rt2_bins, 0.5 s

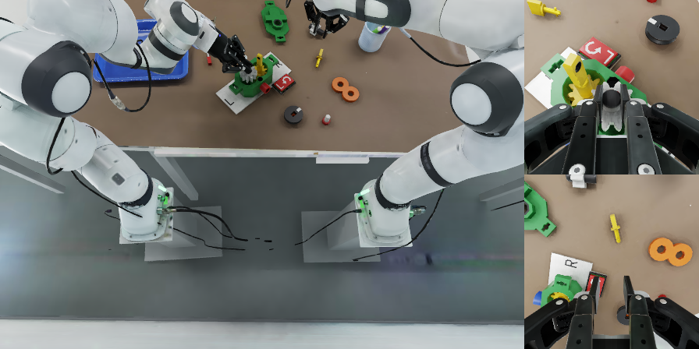R 447 -168 197, 3 2 -100, -52 -85 -3, 30. L 377 56 110, -10 -70 -70, -99 15 -1, 20. Camera -281 14 1001, 31 -1 -95, 1 -100 1

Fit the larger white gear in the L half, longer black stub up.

0 128 128 128 128 128 128 166 128 128 127 128 128 128 255
